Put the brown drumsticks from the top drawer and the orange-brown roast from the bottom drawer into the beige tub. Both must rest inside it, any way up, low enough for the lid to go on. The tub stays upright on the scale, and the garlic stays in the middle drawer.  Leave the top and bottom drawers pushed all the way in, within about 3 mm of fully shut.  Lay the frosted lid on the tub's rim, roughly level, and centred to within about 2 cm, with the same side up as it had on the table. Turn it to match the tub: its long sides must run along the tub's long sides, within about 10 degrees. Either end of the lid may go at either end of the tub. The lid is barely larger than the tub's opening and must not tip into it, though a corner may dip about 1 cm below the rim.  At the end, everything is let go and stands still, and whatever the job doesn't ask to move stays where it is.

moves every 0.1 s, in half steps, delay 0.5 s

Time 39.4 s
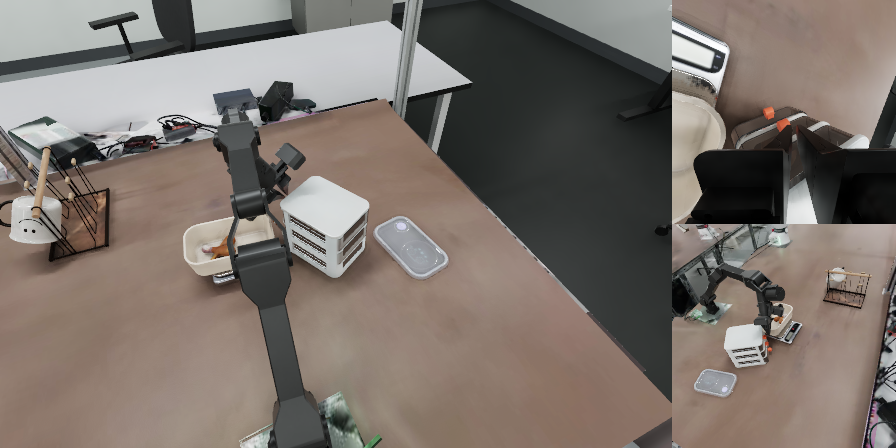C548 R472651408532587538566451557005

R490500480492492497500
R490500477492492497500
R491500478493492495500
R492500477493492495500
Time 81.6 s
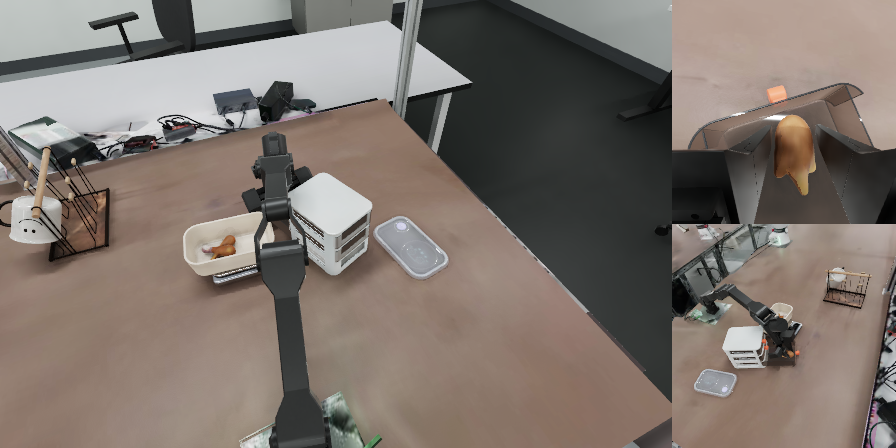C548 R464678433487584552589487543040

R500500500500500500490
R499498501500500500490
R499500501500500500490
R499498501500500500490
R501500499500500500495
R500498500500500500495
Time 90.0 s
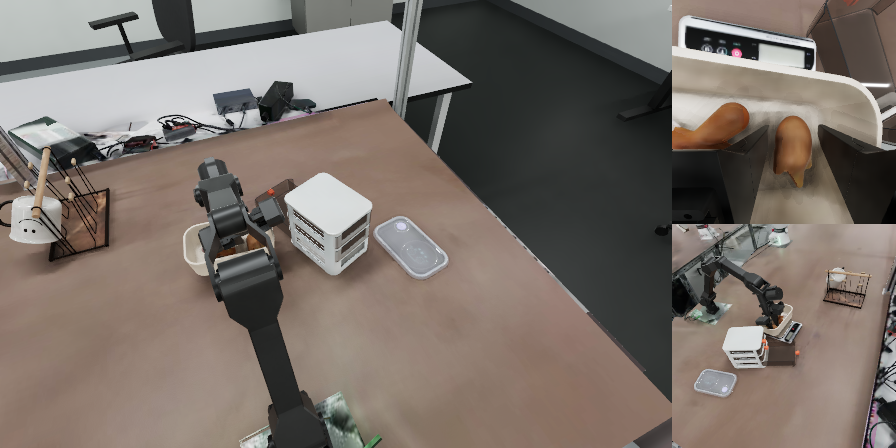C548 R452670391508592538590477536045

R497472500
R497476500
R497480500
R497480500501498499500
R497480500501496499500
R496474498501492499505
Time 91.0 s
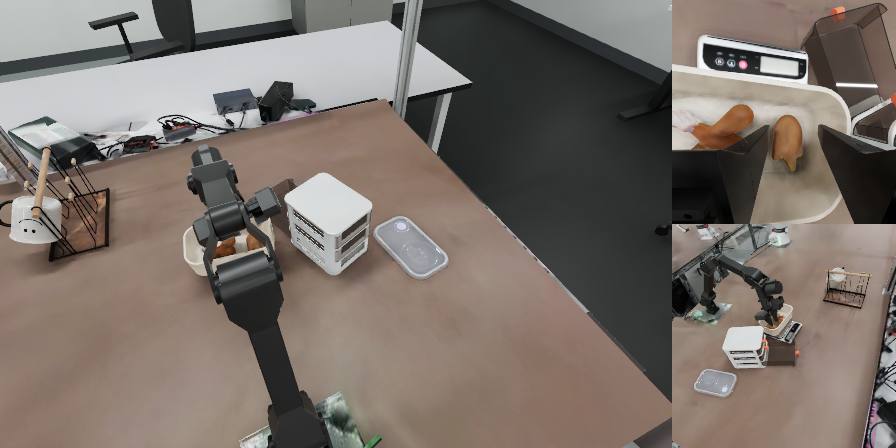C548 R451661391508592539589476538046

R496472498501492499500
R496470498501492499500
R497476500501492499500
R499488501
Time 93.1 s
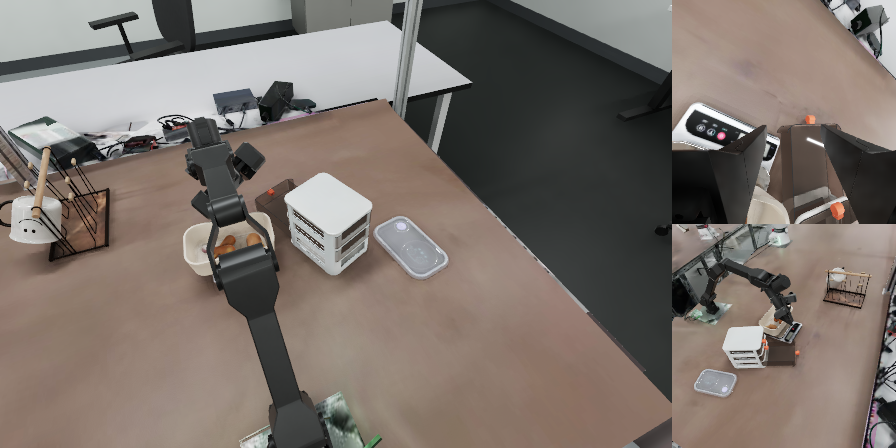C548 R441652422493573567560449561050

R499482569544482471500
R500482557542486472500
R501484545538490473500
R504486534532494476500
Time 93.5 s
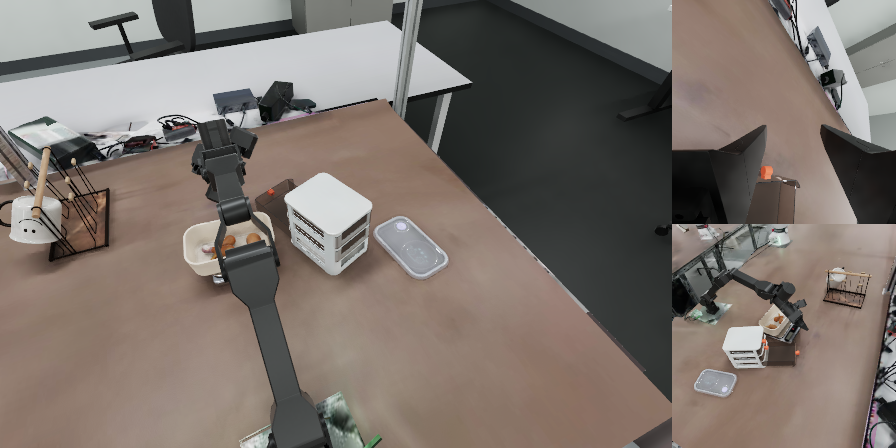C548 R437651443486548586534420550050

R505488526526496481500
R506490519519496485500
R504494510512498492500
R501496504
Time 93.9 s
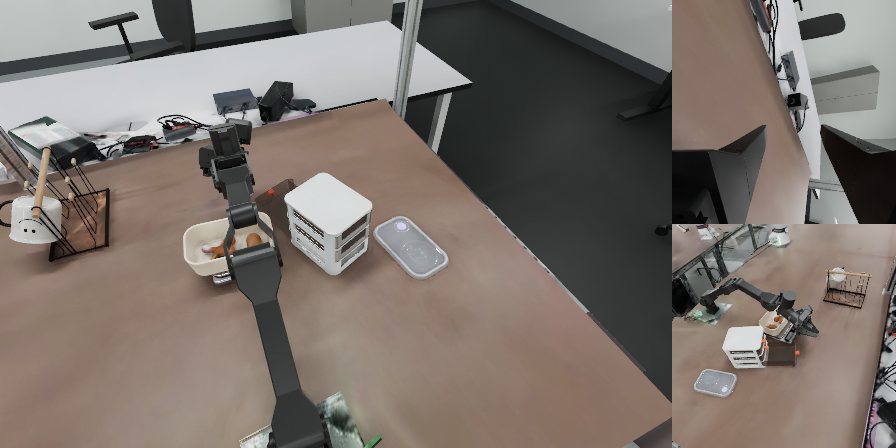C548 R437648453483528594515406531050

hold
hold
hold
hold
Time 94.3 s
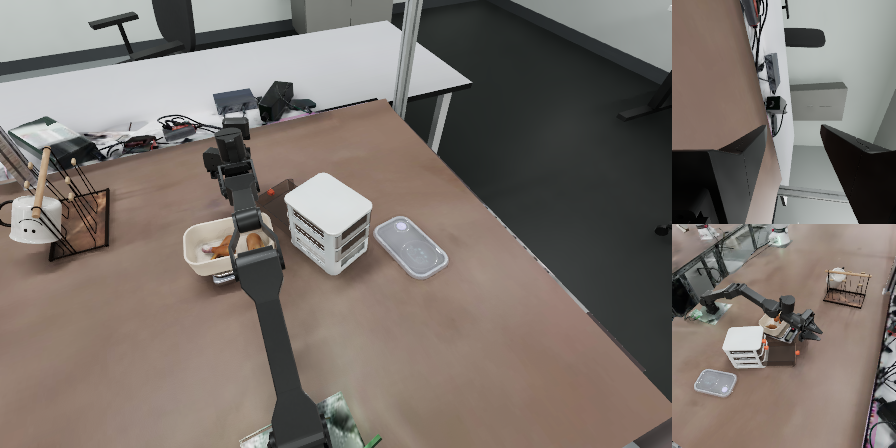C548 R438647458482516597504402517050

R504512502500500500495
R506522503499502501495
R507528505499502501490
R510528507499502501490
R507528505499502501490
R506518503
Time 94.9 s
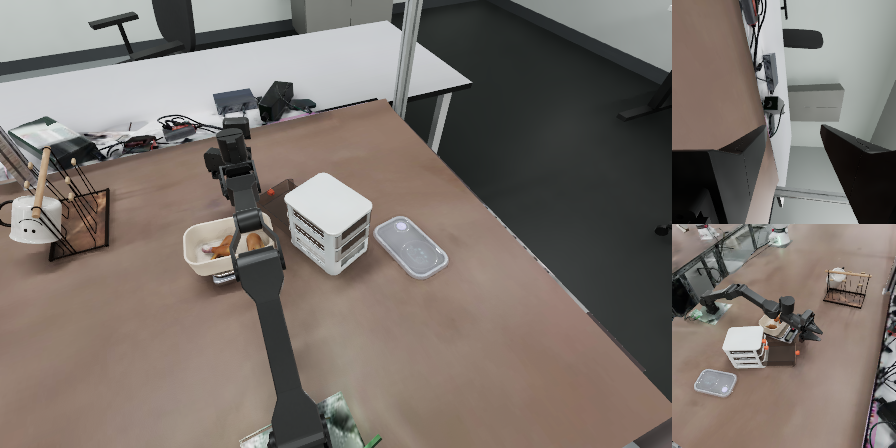C548 R438647458482516597504402517046

R504512502499500501490
R504512502499500499495
R506512500496502498495
R507514499494502497500
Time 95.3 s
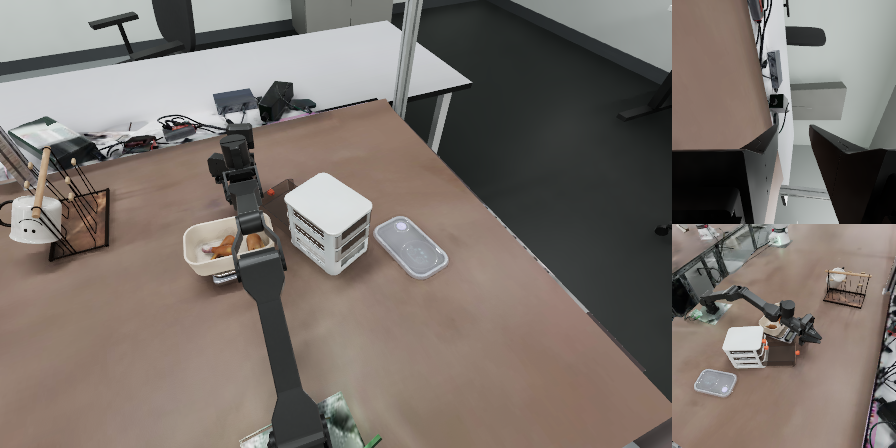C548 R440654459484517597505402518029

R511512498492502497492
R511510498493502495494
R511506498493502495500
R509508498493502495500
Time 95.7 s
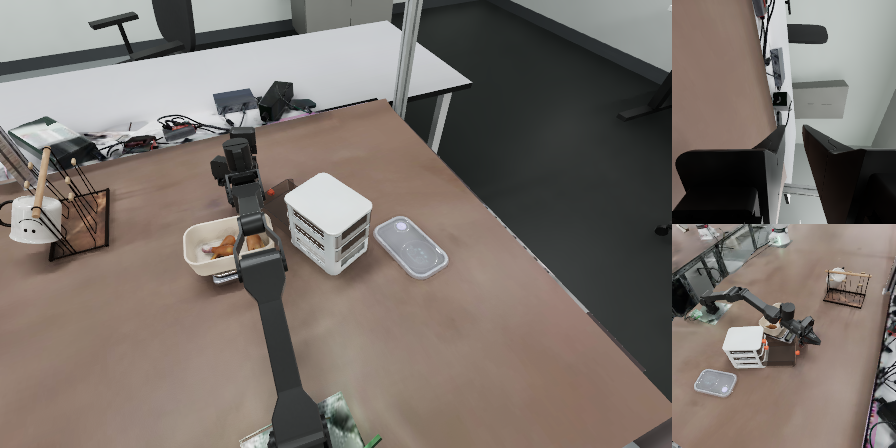C548 R441656459484518597505402519022

R509508498493502495500
R509508498494502497500
R510504499496502498500
R507504499494502497495
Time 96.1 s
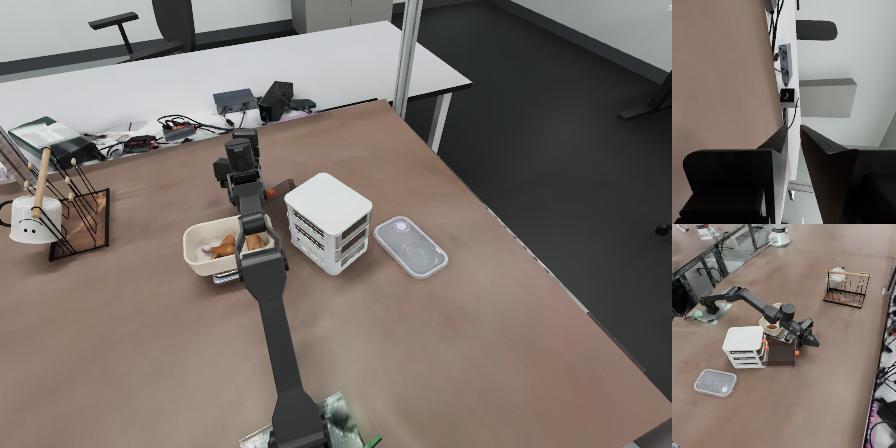C548 R443658458486524596503403524015

R507506499494502497495
R507504499494500497500
R509506498494500497505
R507504499
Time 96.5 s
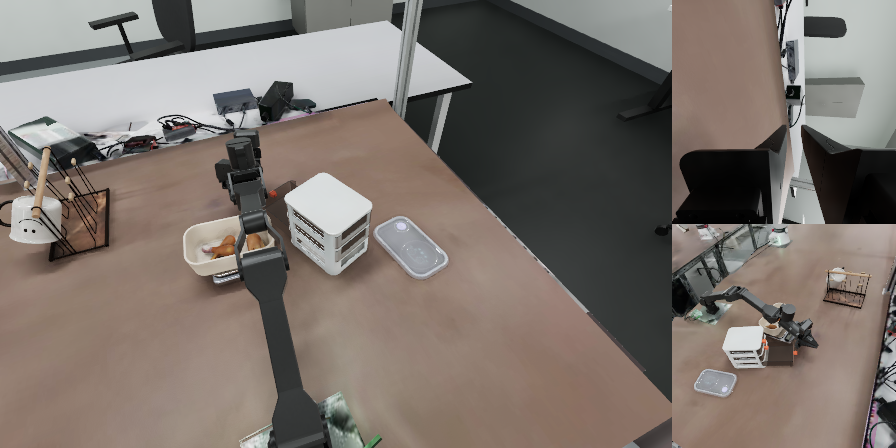C548 R444659457488528595501404528013

R506502500497502497500
R504504499
R507504499496502498500
R509508498494502497500
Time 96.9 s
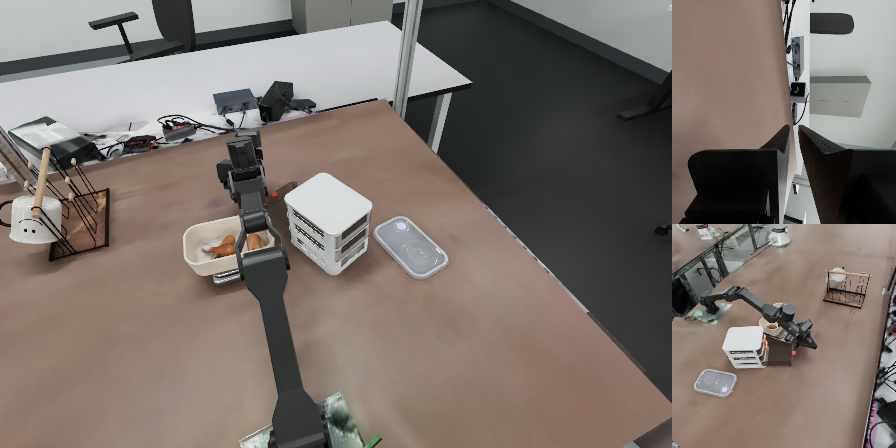C548 R446660457489532594500405532006

R507504499
hold
hold
hold
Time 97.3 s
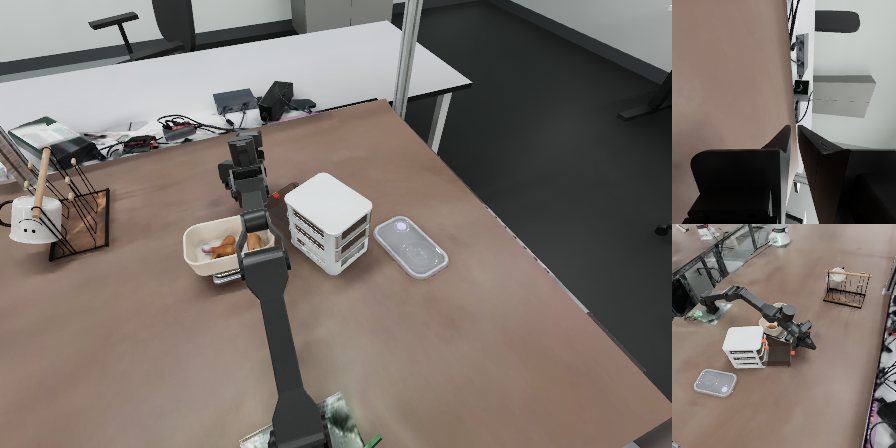C548 R447661457490534594499406534006

hold
hold
R510506496493504498500
R519512491489506497500
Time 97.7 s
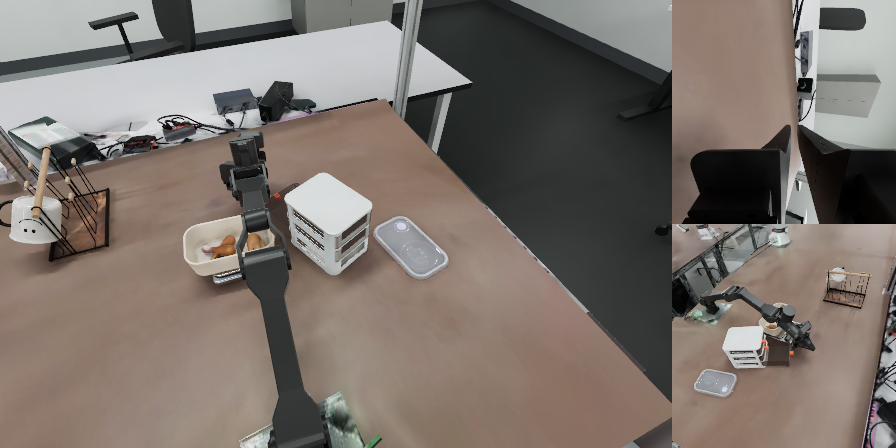C548 R448662457491536593498407536006

R525512488487508495500
R525514488487510495500
R517510492490508498500
R519508494492506497500
R522510491489506497500
R525514488487510495500
R526512490487510495500
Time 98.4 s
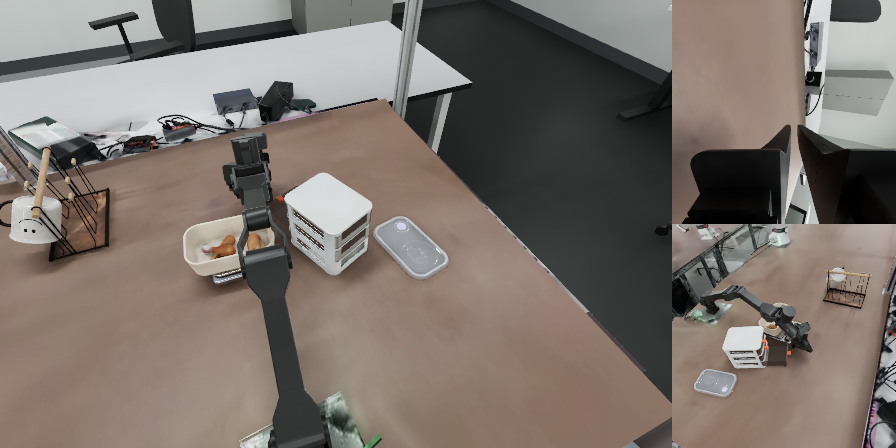C548 R452664455497543590497410543006

R517508492492506497500
R516508488493504498500
R519510485493504495500
R523512481492504494500
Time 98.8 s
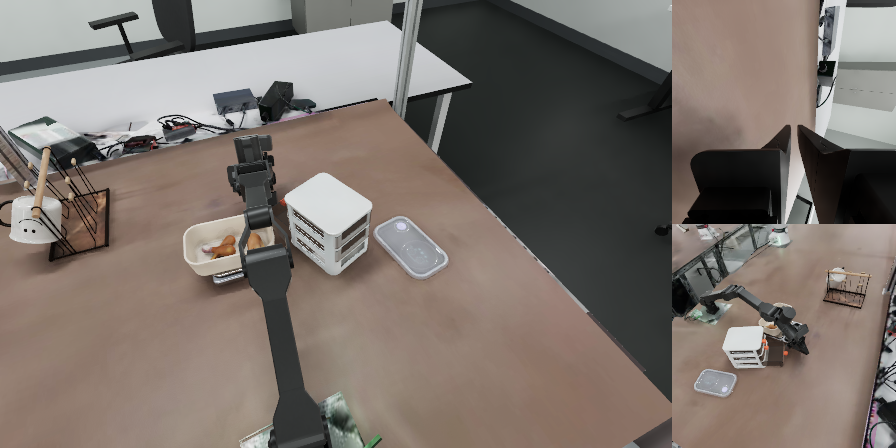C548 R456667453503550586497414550006

R523510481492504494500
R523512481492504494500
R516510485493504495500
R515506486493504495500
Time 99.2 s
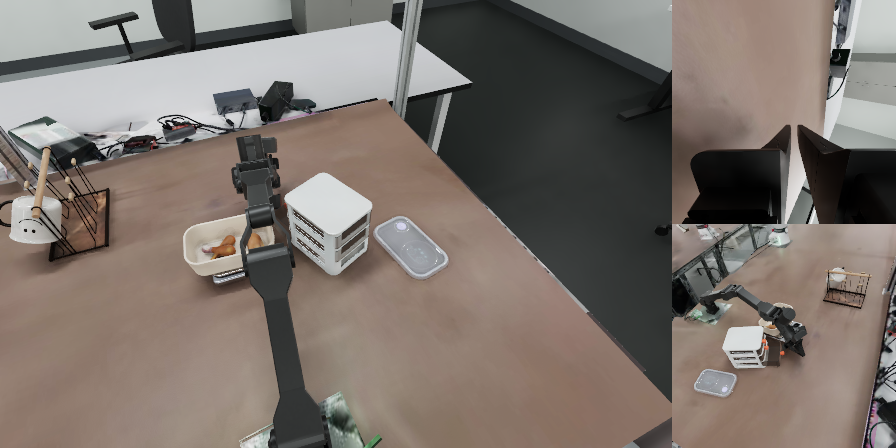C548 R460668450508555583496417556006

R518510484492504494500
R521510481492504494500
R523512481492504494500
R523512481492504494500
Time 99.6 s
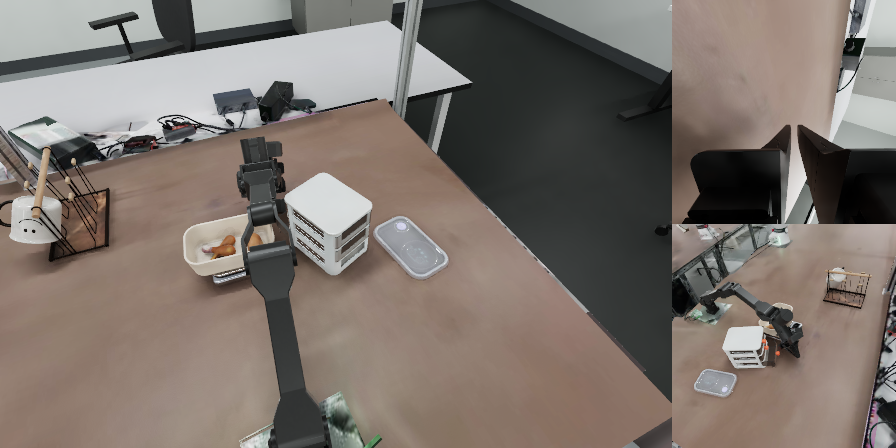C548 R464670447511559580495420559006

R516508485494502497500
R506504503497500497500
R494502520499498496500
R492498527502498493500
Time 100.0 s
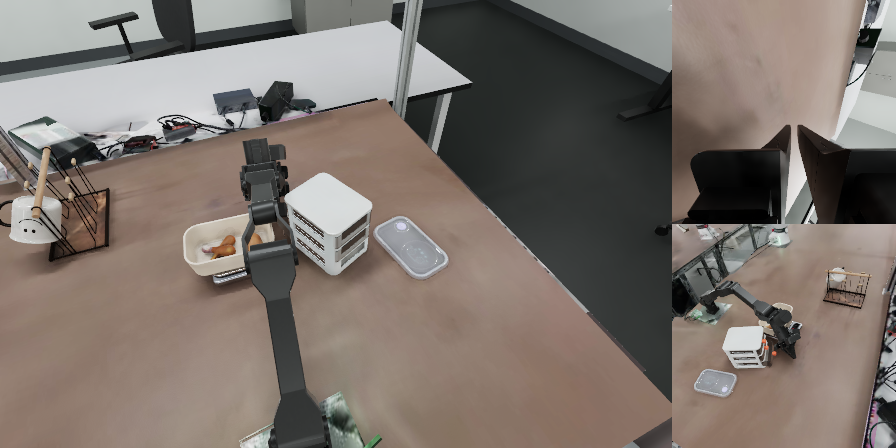C548 R468672443516562577494423564006

R495498524503498494500
R503498521506500497500
R510494520506500497500
R509494513506502497500
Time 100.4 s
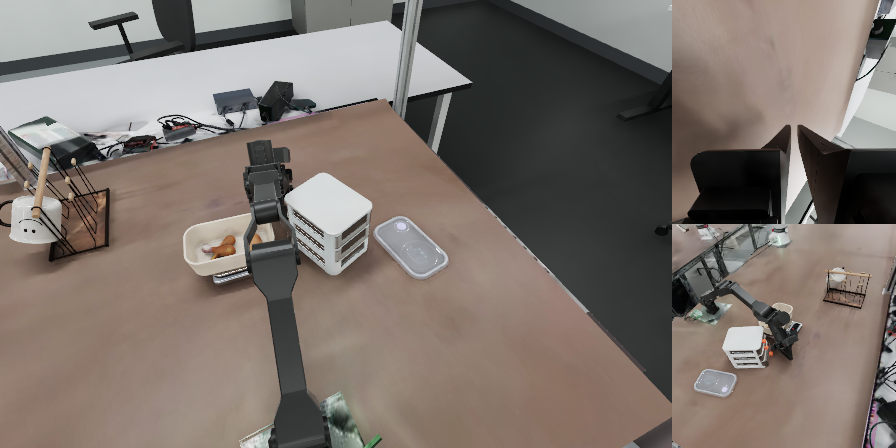C548 R469673444518564575491425566006

R508492512507502499500
R511496512507502499500
R508496509
R508498506
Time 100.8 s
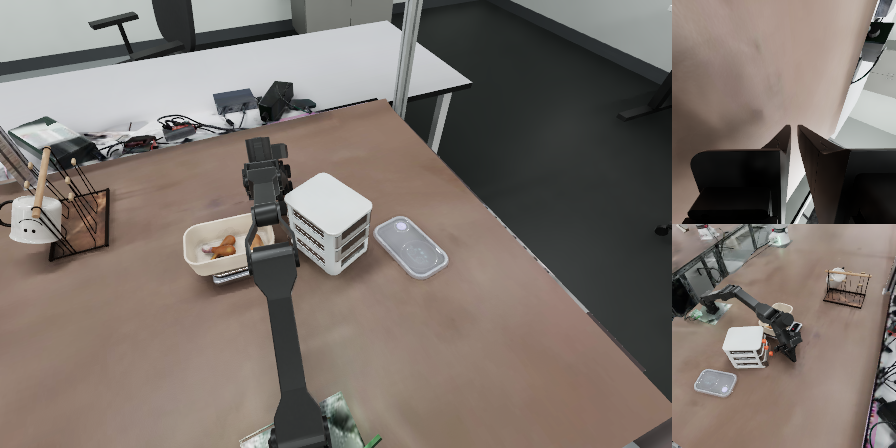C548 R470672448519561577489423563006

R507498505501500499500
R507500502
R507504499499500501500
R507508496496502501500
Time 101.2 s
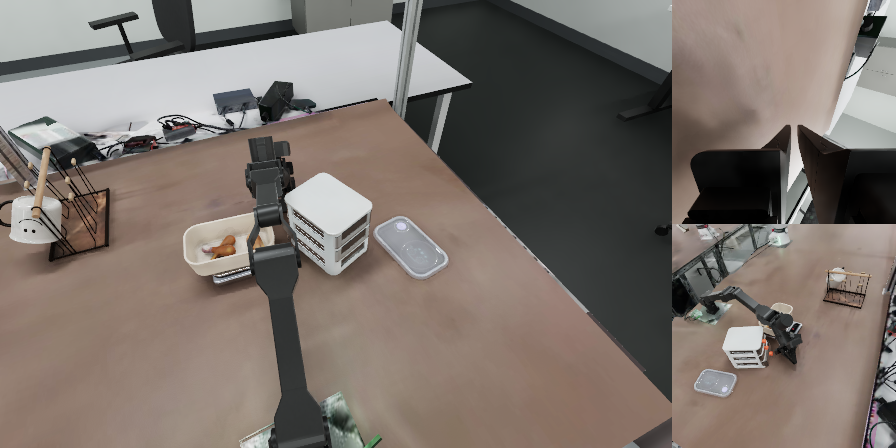C548 R472672450520558579489421560006

R507504496
R507504496497502500500
R504506496496500501500
R504506496
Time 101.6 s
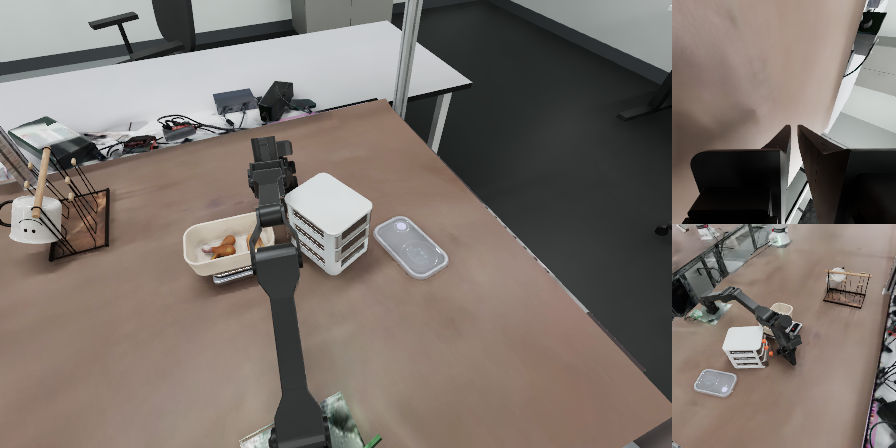C548 R473672450521558579489421561006

R506508495494500500500
R503506497
R503504497
R504506496496500501500
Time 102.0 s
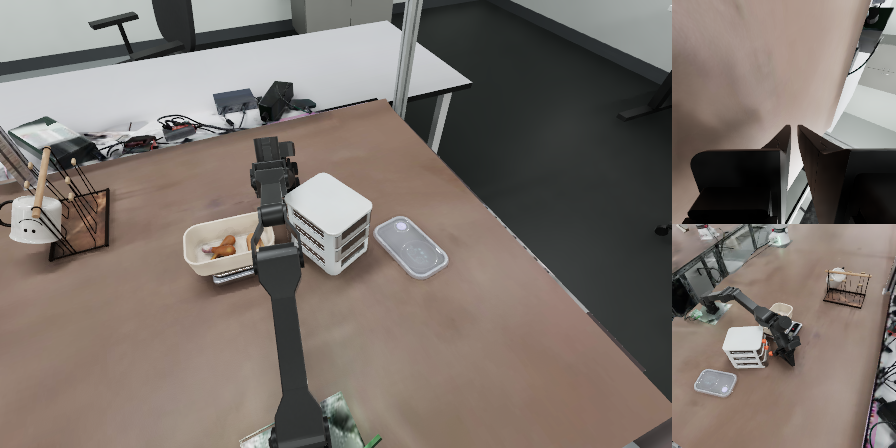C548 R474672449521559578489422562006

R506506495
R504504496
R503504497497500500500
R504506496496502501500
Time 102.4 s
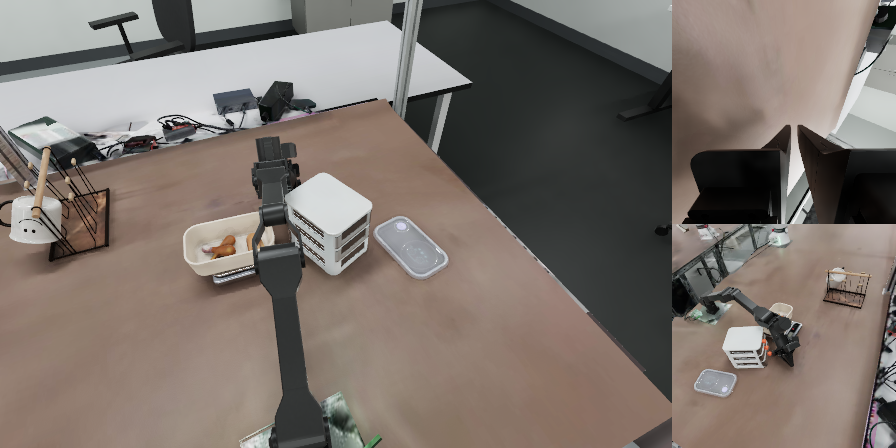C548 R475673449521561576489424564006

R507504496
R504504499
R500504497
hold
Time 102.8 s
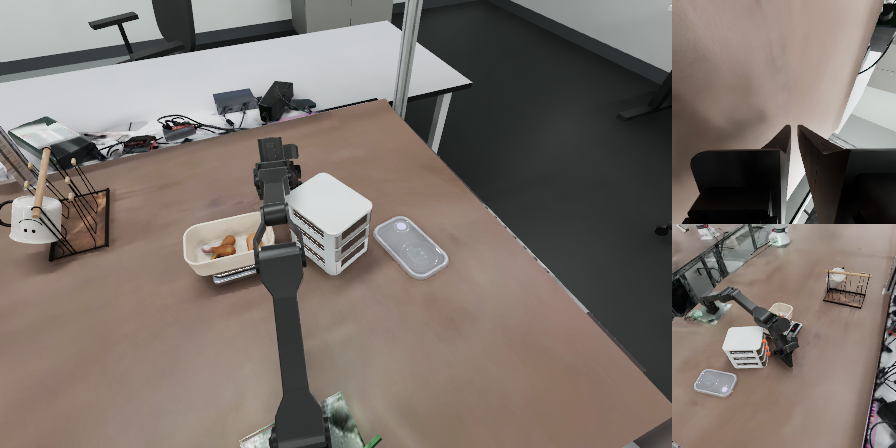C548 R476674448521563575490425566006

hold
R500504500
R500504500
hold
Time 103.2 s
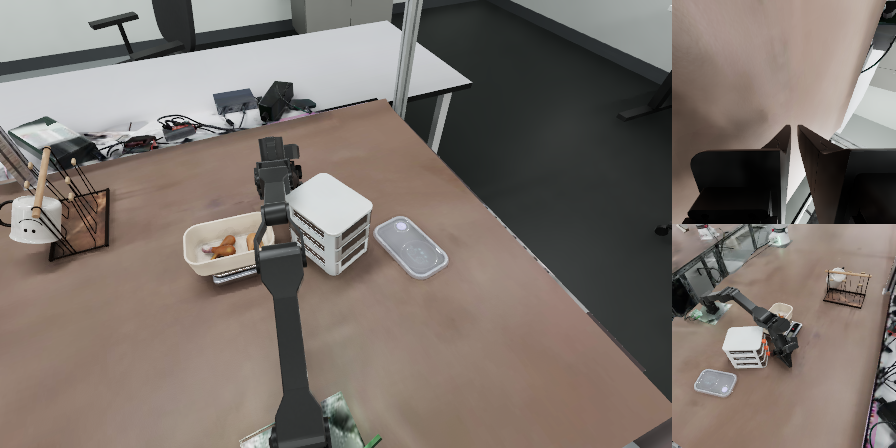C548 R477674448521563574491426566006

R499506496496498498500
R497506494494498500500
R496508493493498501500
R496508493494498500500
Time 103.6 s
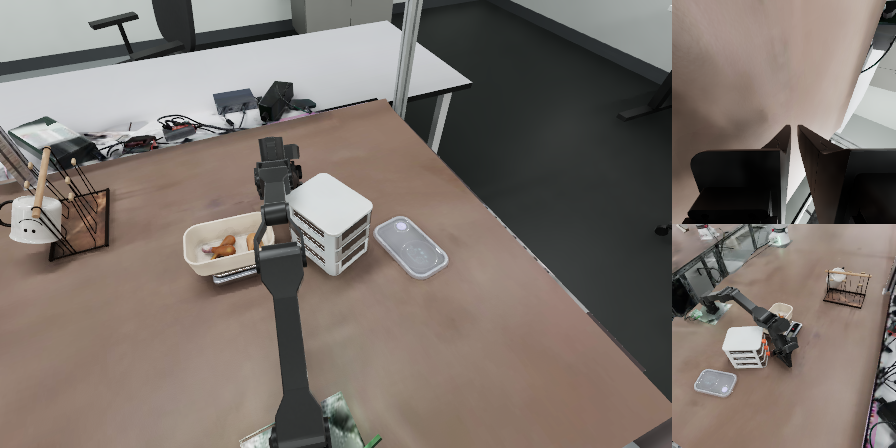C548 R477674448521564574491426566006

R493508493494498500500
R495508491
R490494495499500501500
R485484498501500504500
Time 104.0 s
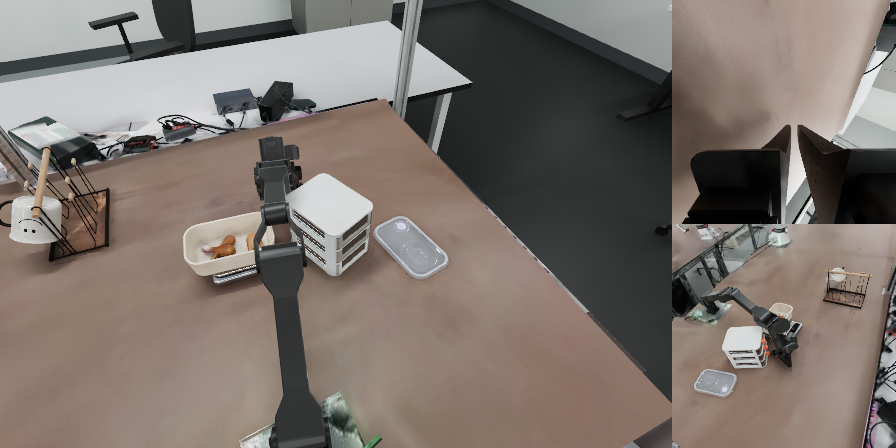C548 R476675446520566572490428569006

R484478501
R487476501504500504500
R489478500
R492478500504500504500
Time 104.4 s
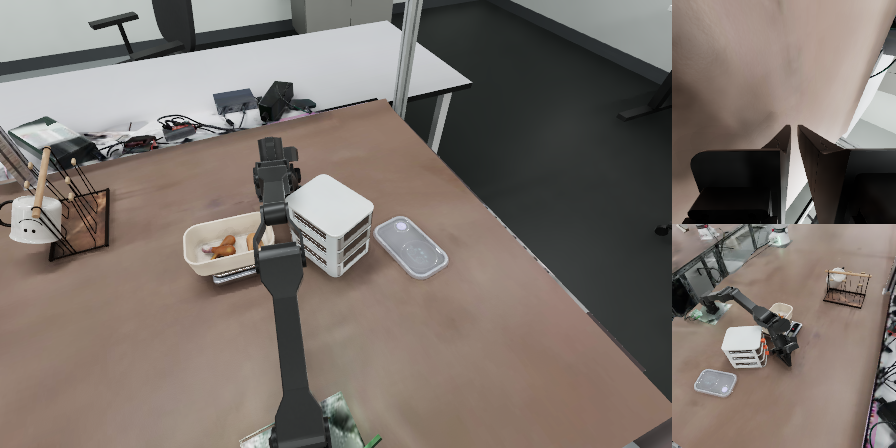C548 R475676445520568571490430570006

R492476497504502504500
R495472494503504506509
R496470493503504506509
R496466493503504506500
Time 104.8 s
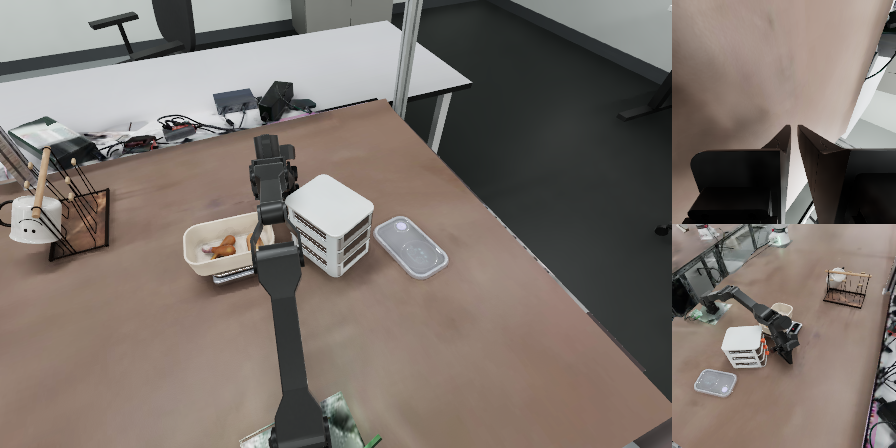C548 R473672445519567572492428569006

R498468491501504507500
R497476494503502506500
R496476493503502506509
R496472493503504506509
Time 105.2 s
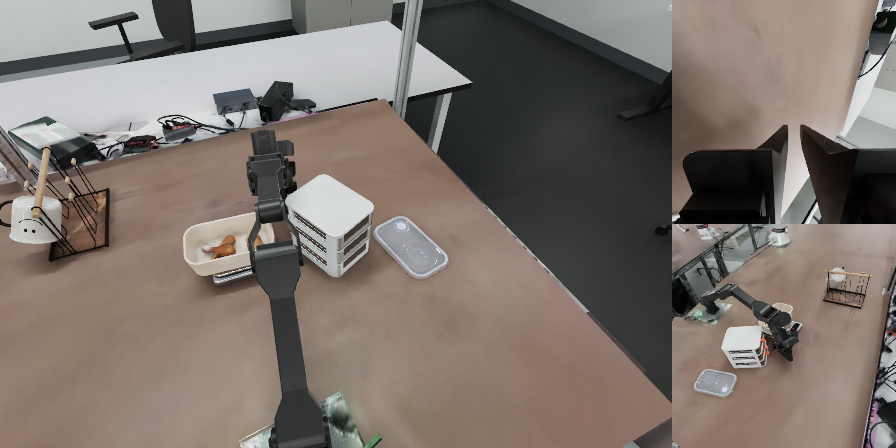C548 R472668444518567572496427568016

R498468491501506507500
R495466491503504506500
R497476494
R497476494503504506505
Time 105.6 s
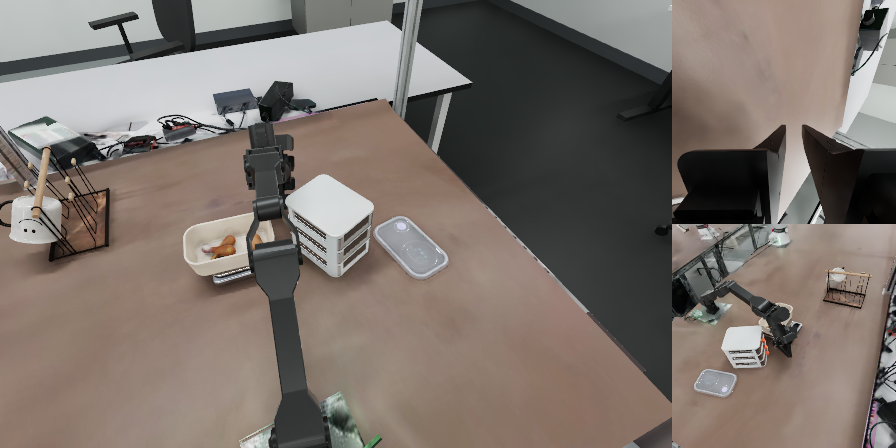C548 R472664443517567573500426568019

R499474493501504507505
R499474496503504506500
R500472497504504504506
R499470496504504507506
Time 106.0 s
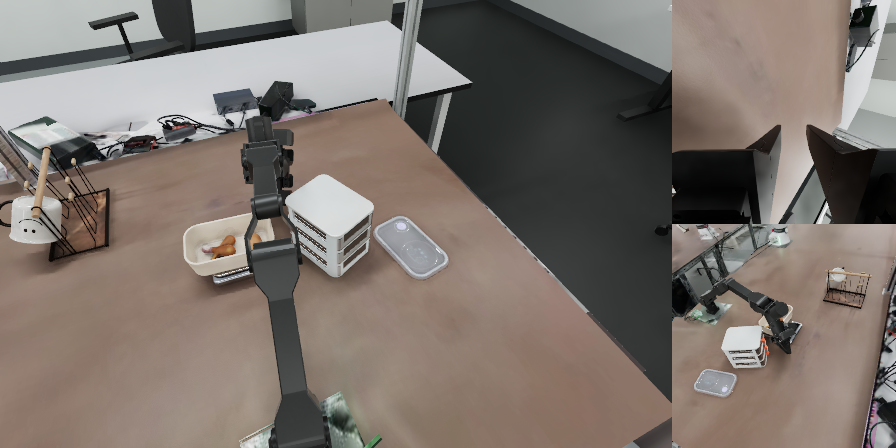C548 R471658441517567573504426567023

R499478496503502506500
R500474497504504507505
R504472499505504509505
R503476497504504507500
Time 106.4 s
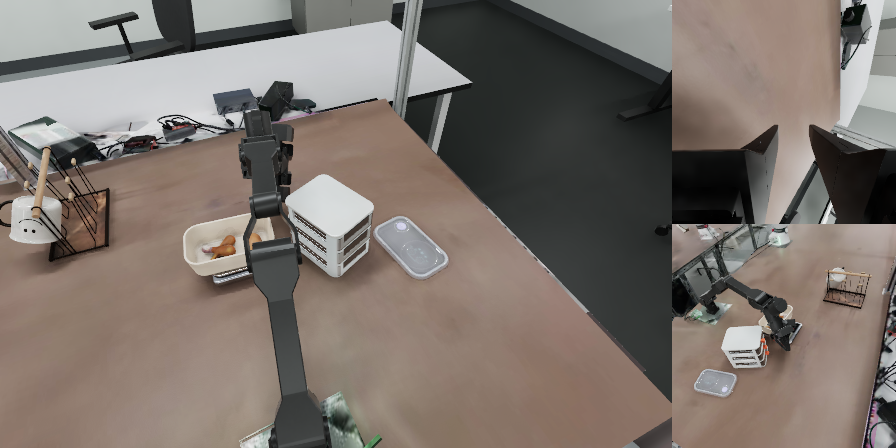C548 R471655440517567573509426566030

R506472497505504509515
R506472497507506510515
R506470497505506512507
R509466498507506510500
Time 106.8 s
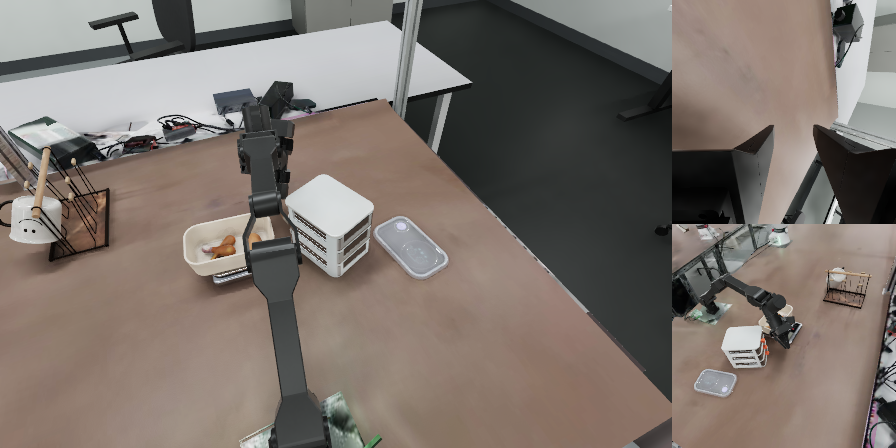C548 R471650440516566573515425564040

R506464497508504512500
R504478499505504509500
R504478499504504507516
R506472497505504509516
